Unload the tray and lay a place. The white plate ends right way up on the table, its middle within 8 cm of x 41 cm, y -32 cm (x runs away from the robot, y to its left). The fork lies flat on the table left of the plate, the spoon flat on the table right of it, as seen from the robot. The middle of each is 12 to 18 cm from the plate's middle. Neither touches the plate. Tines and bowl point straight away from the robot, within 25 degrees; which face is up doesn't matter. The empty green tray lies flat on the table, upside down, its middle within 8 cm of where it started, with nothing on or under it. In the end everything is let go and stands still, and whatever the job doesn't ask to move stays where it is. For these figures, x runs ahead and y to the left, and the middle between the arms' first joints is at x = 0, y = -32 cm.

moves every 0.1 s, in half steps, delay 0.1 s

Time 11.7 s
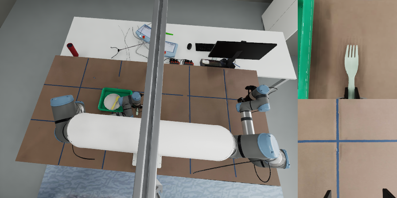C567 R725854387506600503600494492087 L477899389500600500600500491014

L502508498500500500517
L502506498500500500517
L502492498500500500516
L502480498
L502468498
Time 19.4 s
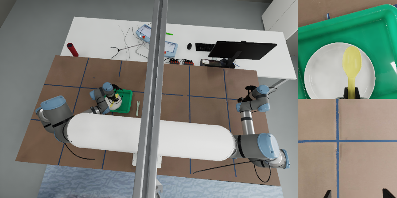C567 R725854387506600503600494492087 L417882403500600500592500460015

L498450500
L498448500
L500448500
L500448500
L500448500
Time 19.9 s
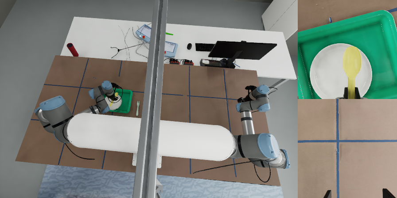C567 R725854387506600503600494492087 L417875403499600500592500460015

L500450500
L500448500
L500448500
L500460500
L500472500
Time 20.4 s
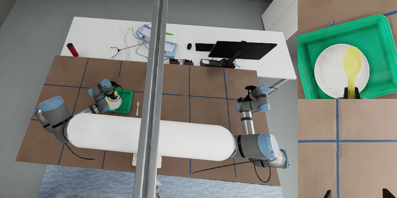C567 R725854387506600503600494492087 L417868403499600500592500461015

L500482500
L500490502
L500494502
hold
hold
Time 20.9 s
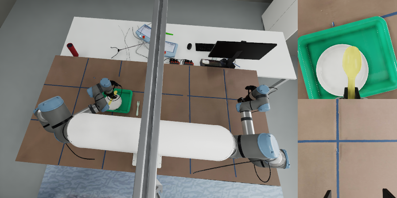C567 R725854387506600503600494492087 L417865403500600500592500460015

hold
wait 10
L508506503
L536522511500496500490
L580548526500494500490
L636576537500490502490
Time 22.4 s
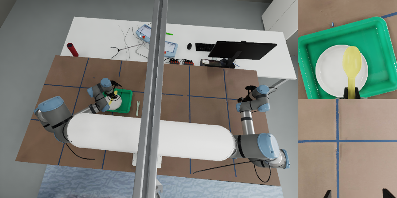C567 R725854387506600503600494492087 L418866404499600500592500461015

L697602543500486502490
L759620539500482502490
L717596528500484502490
L760598513502482502490
L694568503502486500490
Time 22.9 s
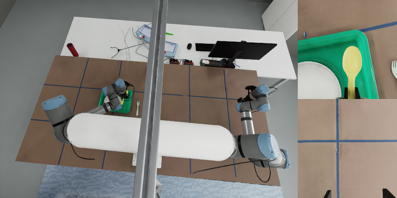C567 R725854387506600503600494492087 L446880410498600500595501468015

L744572486502484500490
L796572464500482500490
L747556464500484500490
L789550440500482500490
L715530450500486500490
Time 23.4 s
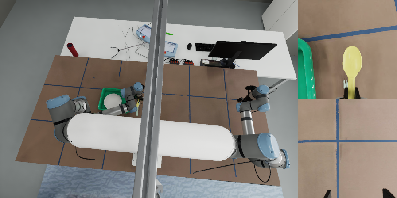C567 R725854387506600503600494492087 L483891408498600500597502476015

L751522427500484498490
L774510404500482498490
L721504419500486498490
L733494403500484498490
L719484399500486498490
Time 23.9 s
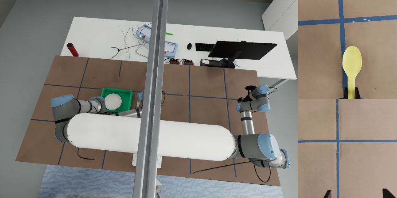C567 R725854387506600503600494492087 L520895397498600500599502484015

L701480399500486498490
L662478414500490498490
L611482439500492498490
L566488463
L536492481
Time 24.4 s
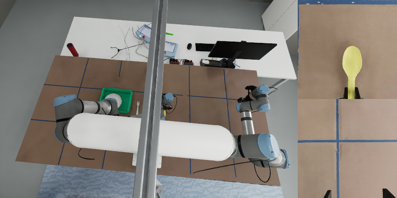C567 R725854387506600503600494492087 L547893384499600500600501490015

L519496491
L510496497
L506498499
hold
hold
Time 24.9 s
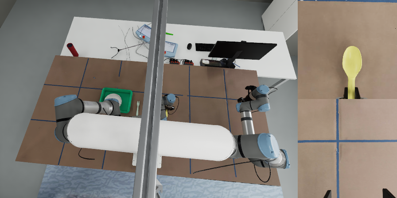C567 R725854387506600503600494492087 L550892382500600500600500491015

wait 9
L498510500
L500520500
L500530500
L500538500
L500540498
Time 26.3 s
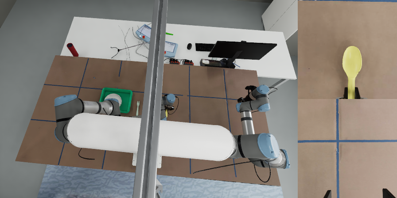C567 R725854387506600503600494492087 L550894382500600500600500491015

L503538496
L505530495
L505524495
L505516495502500500514
L503512496502500500511
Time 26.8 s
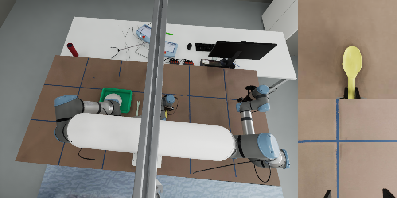C567 R725854387506600503600494492087 L549899383500600500600500491015

L503506496500500500511
L503504496500500500511
L503492496500500500511
L503478496
L503466496
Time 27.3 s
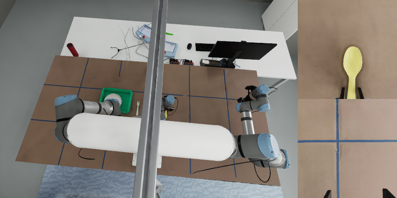C567 R725854387506600503600494492087 L549900383500600500600500491026

L503456496
L502454498
L500454500
L498452502
L498452502
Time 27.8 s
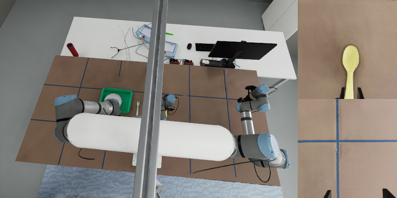C567 R725854387506600503600494492087 L550894382500600500600500491026

L498450500
L498450500
L498450500
L498450500
L498462502
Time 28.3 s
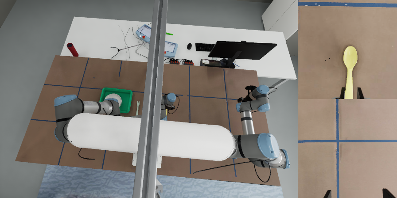C567 R725854387506600503600494492087 L550887382500600500600500491026

L498474502
L500486502
L500494500
hold
hold
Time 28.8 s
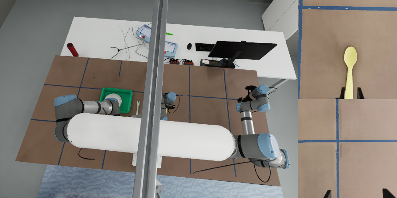C567 R725854387506600503600494492087 L550883382500600500600500491026

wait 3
L483504508
L437518526501502506500
L366534554504502512500
L281550581505502522500
L304542572504500518500
L243544584505500524500
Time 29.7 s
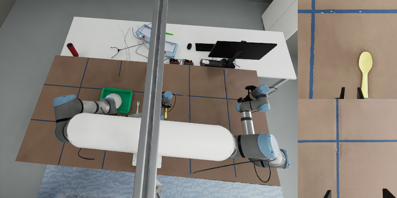C567 R725854387506600503600494492087 L537886387496600501599504491026

L300530562504500518500
L239526570505500524500
L295518553502500518500
L233510557503500524500
L292504541502500518500
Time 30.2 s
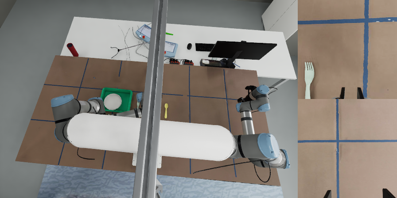C567 R725854387506600503600494492087 L506891397486599503599514491026

L237494542501500524500
L296492531500500518500
L255482526501500522500
L240472518499498522500
L290474511500498518500
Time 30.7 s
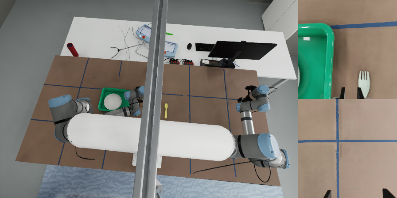C567 R725854387506600503600494492087 L468890404475597504596525491026

L301470506498498518500
L347474502500498514500
L393480500499500510500
L431486499
L462492499
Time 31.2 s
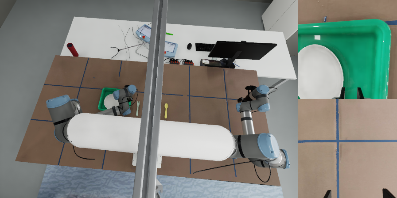C567 R725854387506600503600494492087 L441886405467594503594533492026

L480496501
L490500499
L494500501
hold
hold
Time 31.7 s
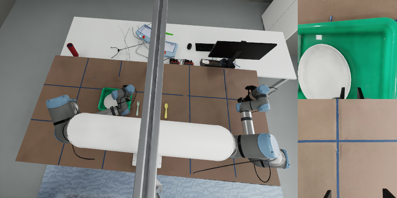C567 R725854387506600503600494492087 L438885404466594503593534491026

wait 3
L498510500
L494522501
L492532501
L488540502
L488544500
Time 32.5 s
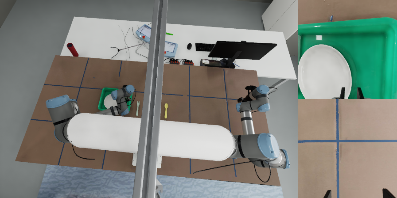C567 R725854387506600503600494492087 L437887405466594503593534491026

L486544500
L486546498
L486546498
L486542498
L488540498
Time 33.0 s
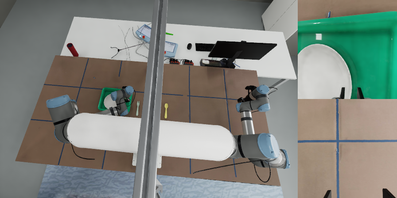C567 R725854387506600503600494492087 L435893405466594503593534491026

L490532499
L492526499
L494520499
L496516499
L498510496
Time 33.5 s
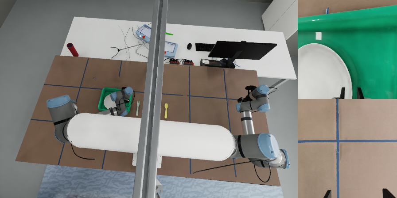C567 R725854387506600503600494492087 L433897405466594503593534491026

L499508496
L499504496500500500474
L500502498500500500474
L500502498500500500474
hold
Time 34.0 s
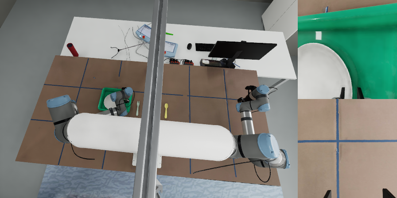C567 R725854387506600503600494492087 L433898405466594503593534491022

L500490498500500500482
L500478498
L500466498
L502458500
L500452502
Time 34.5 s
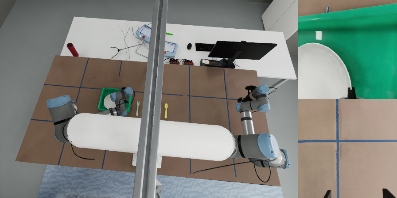C567 R725854387506600503600494492087 L433897405466594503593535491003

L500450502
L500450502
L500450502
L500450502
L500450502
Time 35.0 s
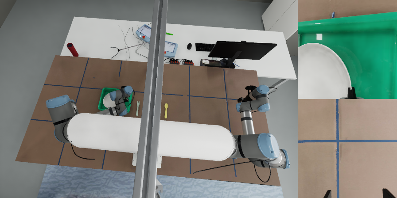C567 R725854387506600503600494492087 L433890405466594503593535491003

L500450502
L502448502
L502448502
L502448502
L502460502
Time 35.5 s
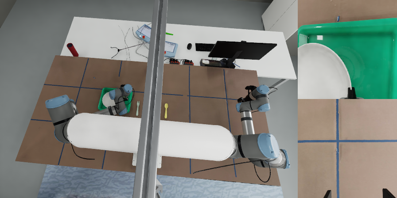C567 R725854387506600503600494492087 L433883405465594503593535491003

L502472502
L502482500
L502488500
L502492500
L502496502
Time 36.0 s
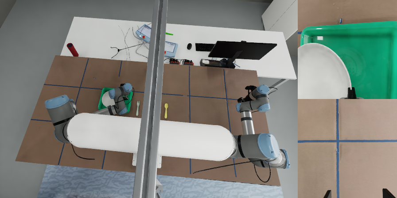C567 R725854387506600503600494492087 L433879405465594503593535491003

hold
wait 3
L500504500
L498504500
hold
hold
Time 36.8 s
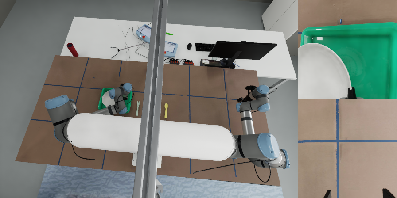C567 R725854387506600503600494492087 L433878405466594503594534491002

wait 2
L512504500
L551516503
L610532506
L680544505
L750550496
L713540494
L755534479
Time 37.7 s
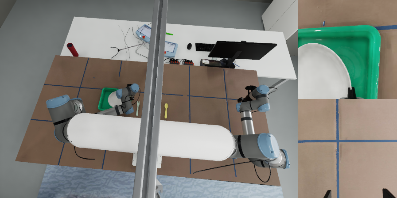C567 R725854387506600503600494492087 L447883406466594503593535491002

L789522460
L737512463
L771498445
L700492454
L728480436
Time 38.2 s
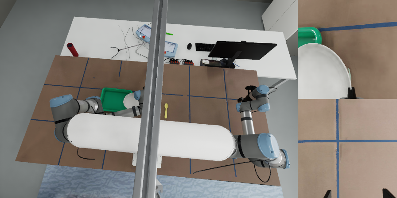C567 R725854387506600503600494492087 L489887401465594503593535491002

L744464420
L697468432
L700456424
L676452427
L643456437
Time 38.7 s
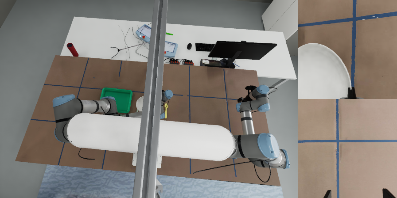C567 R725854387506600503600494492087 L520884391465594503593535491002

L603466454
L563478470
L534486483
L519492491
L510494497
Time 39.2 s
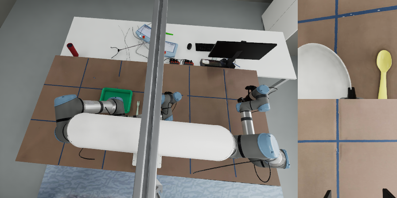C567 R725854387506600503600494492087 L535880385465594503593535491002

L506496497
L504496499
hold
hold
hold
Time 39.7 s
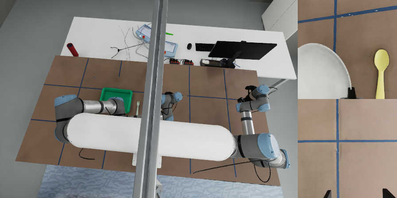C567 R725854387506600503600494492087 L536879385466594503593534491002

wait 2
L498512500
L498524500
L500534500
L500542500
L498546500
L498548500
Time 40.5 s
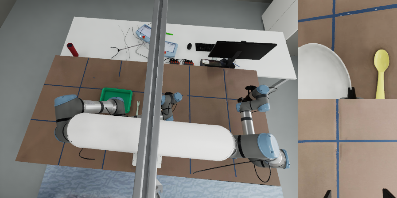C567 R725854387506600503600494492087 L536882385466594503593535491002

L500548500
L500548500
L500548498
L502546498
L502546498
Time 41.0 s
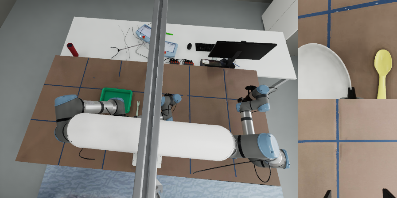C567 R725854387506600503600494492087 L536888385465594503593535491002

L500546500
L500542500
L500540500
L500532500
L502526500
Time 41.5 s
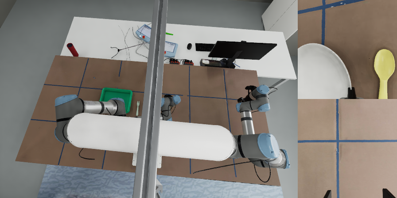C567 R725854387506600503600494492087 L535895385465594503593535491002

L502518500500500500520
L502512500500500500520
L502508500500500500520
L502504500500500500520
L504492499500500500513
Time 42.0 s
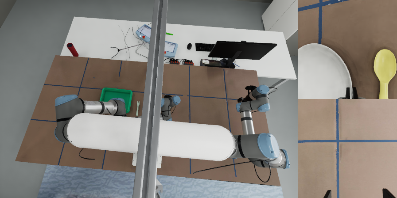C567 R725854387506600503600494492087 L536898385465594503593535491008

L508482499
L510470499
L510462499
L510454499
L506452501
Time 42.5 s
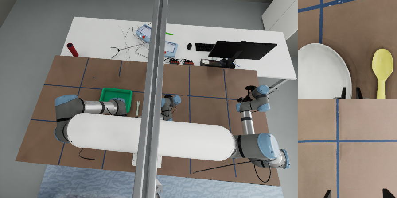C567 R725854387506600503600494492087 L537896384465594503593535491022

L504450501
L502450502
L500452502
L498452502
L496464502
